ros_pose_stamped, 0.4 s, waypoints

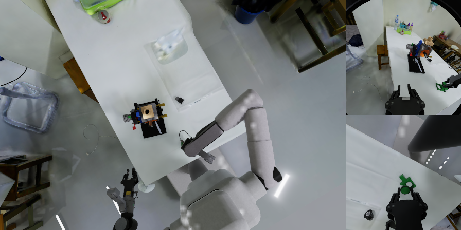R 228 -47 52, 0 1 -100, -37 93 1, 35. L 283 285 146, 70 -41 -59, -32 -91 25, 26. Camera 352 -34 1318, 5 -2 -100, -55 -84 -1
right_pose: {position: {x: 0.2276, y: -0.0467, z: 0.0515}, orientation: {x: 0.190, y: -0.982, z: -0.005, w: 0.002}}
right_gripper: {position: 0.0351}
left_pose: {position: {x: 0.2834, y: 0.2849, z: 0.1457}, orientation: {x: 0.886, y: -0.093, z: 0.415, w: 0.186}}
left_gripper: {position: 0.0263}

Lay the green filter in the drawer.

right_pose: {position: {x: 0.2265, y: -0.0321, z: 0.0520}, orientation: {x: 0.232, y: -0.973, z: -0.002, w: -0.003}}
right_gripper: {position: 0.0000}
left_pose: {position: {x: 0.2834, y: 0.2847, z: 0.1459}, orientation: {x: 0.886, y: -0.094, z: 0.415, w: 0.186}}
left_gripper: {position: 0.0269}
